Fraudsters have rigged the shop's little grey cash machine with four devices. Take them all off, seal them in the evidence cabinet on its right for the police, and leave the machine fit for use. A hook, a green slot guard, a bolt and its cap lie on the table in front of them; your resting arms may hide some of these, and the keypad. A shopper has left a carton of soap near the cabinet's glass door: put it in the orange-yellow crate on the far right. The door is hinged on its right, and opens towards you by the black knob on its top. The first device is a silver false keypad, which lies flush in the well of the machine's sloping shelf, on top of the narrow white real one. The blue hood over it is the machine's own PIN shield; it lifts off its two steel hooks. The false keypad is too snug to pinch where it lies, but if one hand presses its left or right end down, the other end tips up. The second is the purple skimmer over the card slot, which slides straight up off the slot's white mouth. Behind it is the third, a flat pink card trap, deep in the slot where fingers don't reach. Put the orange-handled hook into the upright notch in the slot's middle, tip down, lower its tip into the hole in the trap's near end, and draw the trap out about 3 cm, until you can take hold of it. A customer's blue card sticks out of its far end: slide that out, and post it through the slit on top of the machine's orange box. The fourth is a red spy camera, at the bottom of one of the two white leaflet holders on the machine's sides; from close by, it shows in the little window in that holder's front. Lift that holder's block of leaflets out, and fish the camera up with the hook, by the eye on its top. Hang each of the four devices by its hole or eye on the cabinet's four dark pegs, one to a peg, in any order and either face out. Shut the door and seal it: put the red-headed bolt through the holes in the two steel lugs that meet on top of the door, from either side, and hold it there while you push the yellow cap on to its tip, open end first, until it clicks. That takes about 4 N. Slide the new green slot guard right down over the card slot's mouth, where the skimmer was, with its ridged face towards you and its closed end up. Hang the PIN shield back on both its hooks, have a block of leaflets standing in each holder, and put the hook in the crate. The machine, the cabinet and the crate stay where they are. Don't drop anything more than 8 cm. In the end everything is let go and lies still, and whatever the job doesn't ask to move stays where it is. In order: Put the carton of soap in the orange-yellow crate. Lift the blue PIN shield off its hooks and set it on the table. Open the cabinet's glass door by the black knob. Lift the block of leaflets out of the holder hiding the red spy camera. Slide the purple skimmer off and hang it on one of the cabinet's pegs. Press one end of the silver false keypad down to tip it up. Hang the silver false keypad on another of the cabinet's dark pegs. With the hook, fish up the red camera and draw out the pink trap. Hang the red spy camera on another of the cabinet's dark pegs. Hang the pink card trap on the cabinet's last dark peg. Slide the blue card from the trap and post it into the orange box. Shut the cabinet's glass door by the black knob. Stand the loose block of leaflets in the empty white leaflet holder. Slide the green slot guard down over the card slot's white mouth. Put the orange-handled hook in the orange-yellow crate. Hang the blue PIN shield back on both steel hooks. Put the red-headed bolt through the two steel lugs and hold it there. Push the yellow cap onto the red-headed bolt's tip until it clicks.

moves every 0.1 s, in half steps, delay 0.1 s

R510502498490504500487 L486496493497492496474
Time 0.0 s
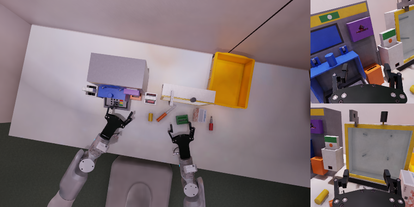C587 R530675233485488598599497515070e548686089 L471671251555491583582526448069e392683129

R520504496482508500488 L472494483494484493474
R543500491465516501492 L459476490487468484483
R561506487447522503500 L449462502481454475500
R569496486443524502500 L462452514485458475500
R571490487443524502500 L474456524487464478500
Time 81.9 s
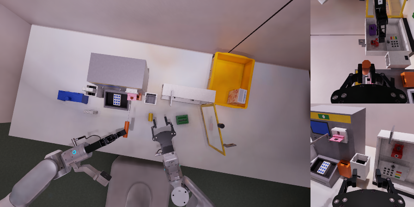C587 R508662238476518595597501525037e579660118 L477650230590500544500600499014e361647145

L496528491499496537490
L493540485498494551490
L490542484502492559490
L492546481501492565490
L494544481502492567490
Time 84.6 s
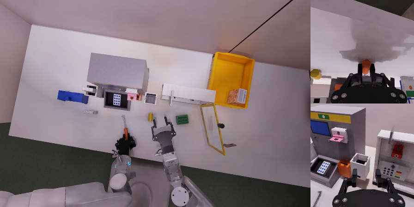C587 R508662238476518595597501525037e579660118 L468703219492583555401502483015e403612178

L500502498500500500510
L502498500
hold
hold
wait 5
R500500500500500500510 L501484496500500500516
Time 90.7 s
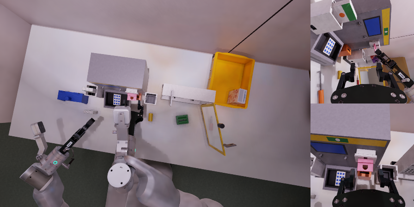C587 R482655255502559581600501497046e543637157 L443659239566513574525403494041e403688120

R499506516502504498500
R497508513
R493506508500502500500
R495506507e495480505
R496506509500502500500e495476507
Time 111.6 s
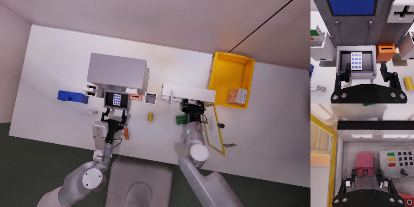C587 R543677259510565575401500514040e573602145 L461673248512551585599499486059e396673149

R492428430502506510500 L404544481512498500500e405502428
R490420424504510518500 L399548478512498500500e401494418
R491434449507522542500 L399550478511498502500
R495454475507534564500 L403548477511500502500
R499468484506538570500 L420540480509500502500
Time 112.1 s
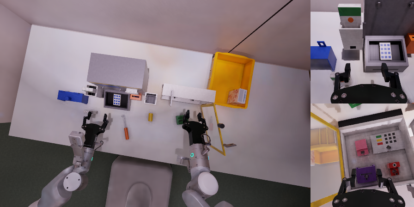C587 R540662243505565576406477526040e583597132 L439682244513540591599499486060e374671133

R497472484507538572500e539548461 L433534483507498503500
R497474484507538572500e535552462 L459522490
R497476484507538572500 L472516494502500502500
R497476484506538570500 L487508499
R499476484504538571500 L494506499
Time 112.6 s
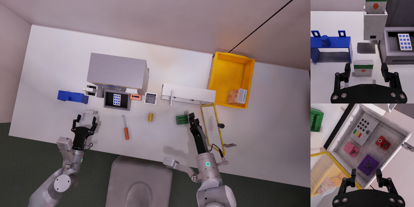C587 R539655240492560580448429548040e591606124 L427687241512535593599500487060e363666123

R499476484504538571500
R499476486506538568500
R501478484506536568500
R503478483504536571500
R523482481496538570500
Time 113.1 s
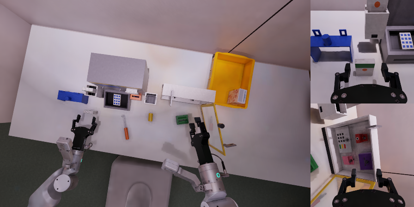C587 R538647237486546588528417548040e596617116 L426687241512535593599501487060e363665123

R537484480492536571500e511544463
R561482479488534570500e512534450
R574490474482530571500
R583486479483530565500
R582486481484528559500
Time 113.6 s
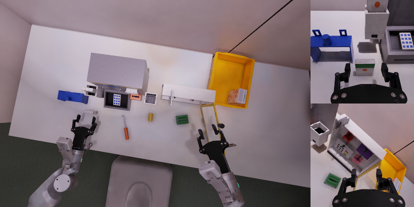C587 R549643231482547587584462538040e599624105 L426687241512535593599501487060e363665123

R566488484487522548500
R557488488490518539500
R537492492493512526500
R528492496497508513500
R512494498499504506500
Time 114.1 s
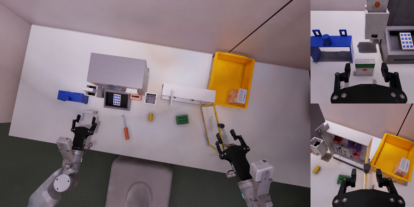C587 R562641228478549585597499526040e600623097 L426687241512535593599501487060e363665123

R508496498
R502496500
hold
R500496500
R500496500
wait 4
R498510502 L500508508
R497520505 L502516518
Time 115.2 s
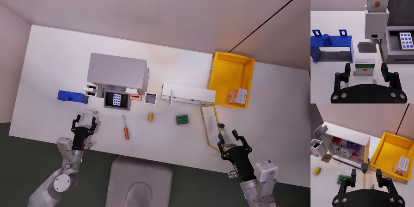C587 R563641228479548585597500524040e600623097 L426688242512535593599501487060e363666123

R495532513 L504522528
R492536520 L507526533
R491532526 L506522527
R492526530 L506514519
R491518526 L504504509
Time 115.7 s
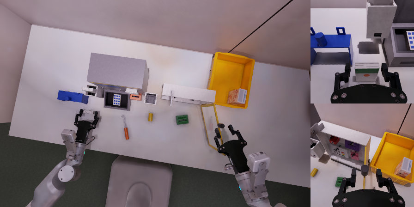C587 R562646232479548585597500524040e600624100 L427694248512535593599501487060e366668126

R493514518 L503500504
R498510509
R499506504
R498504502
R498504500
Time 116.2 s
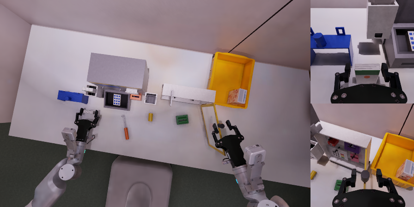C587 R561648235478548585597500524040e599626103 L427694249512535593599501487060e367668127

R500504500
R500504500
R500504500
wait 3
R500502500500500500467 L500500500500500500473
R500500500500500500467 L500500500500500500473
R500500500500500500478 L500500500500500500481
R500500500500500500493 L500500498500500500490
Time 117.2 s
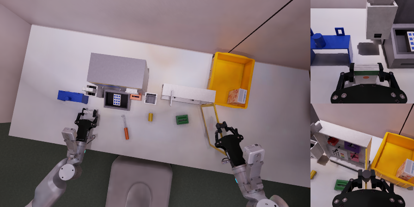C587 R561649235478548585597500524016e599626104 L427694249512535593599501487044e367668127

R500500500500500500493 L500500498500500500490
R500500500500500500492 L500500500500500500490
hold
hold
hold
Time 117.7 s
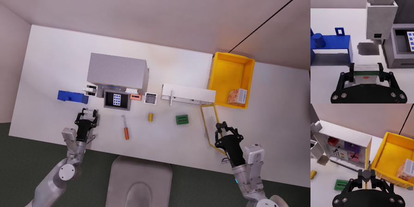C587 R561649235478548585597500524016e599626104 L427694249512535593599501487044e367668127

hold
R485500499500504500490 L500486500
R471500498500508500490 L500470500
R449500500500510500490 L502432502
R442500504500512500490 L505404503
R439500511500510500490 L540402504
R442500516500512500490 L572416503
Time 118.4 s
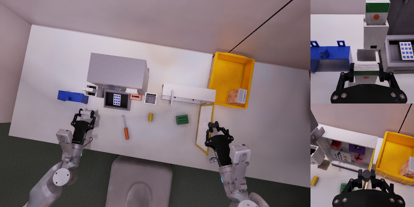C587 R553649236488548587599500514016e597629109 L429682248511536593599501487044e368667130

R446500526500514500490 L604438499
R449500531500512500490 L612450499
R457500538500512500490 L618458498
R461500541500514500490 L616460500
R471500547498514502490 L614460499503502495490
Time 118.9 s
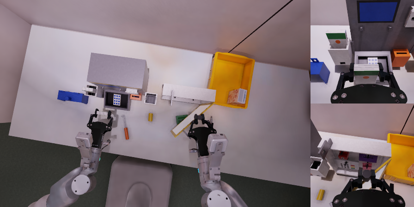C587 R542649242498548587600500502016e591633123 L450670248511535593599501488044e384673141

R476500550498514502490 L614460499
R484500550500514500490e452516555 L614464497e616510527
R490500551500514500490e453512549 L616462496e619502522
R496500540500510500490 L616466498
R498500519e485500515 L570476502e556484523
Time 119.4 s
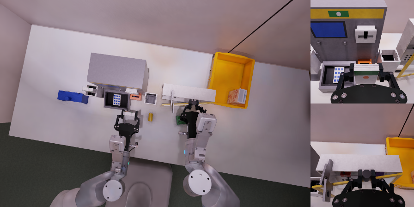C587 R538649256510549587599500488016e579636138 L481661247512534593599500487044e412676151

R499500513500504500490 L568474502
R500500508e493500508 L542484504e531480520
Re498500502 L526488499e506484517
L516494536
Re500500500 L516496536e506474527
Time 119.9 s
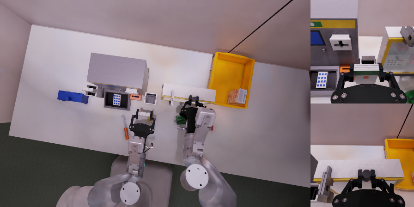C587 R538649258513549586599500485016e576636140 L494657248513534593599499486044e422671156

L526490548
L522498557
L512500559
L504508540
L501510524
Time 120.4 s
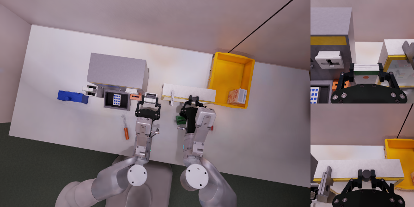C587 R538649258513549586599500485016e576636140 L498657261513534593599499487044e425664162

L502506510e494490509
Le493492508
L496496503
hold
hold
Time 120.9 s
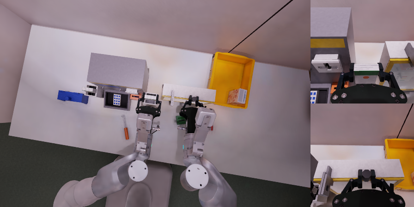C587 R538649258513549586599500485016e576636140 L499658263513534593599500486044e425662164

hold
R498500500500498500520 L498502500
R498500500500498500520 L500506498502500500490
R500500500500500500516 L500508498
R504498499500502500505 L502510498
R504498499 L502508500
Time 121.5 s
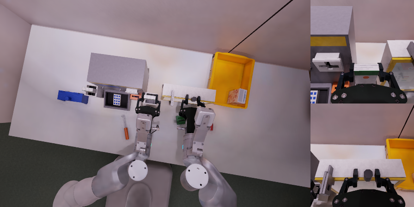C587 R537649258512549586599500486034e576636140 L498659263512533593599500487044e424662164

L502510498e491494506
L502512498e489492506
L500508500
L500504500
hold
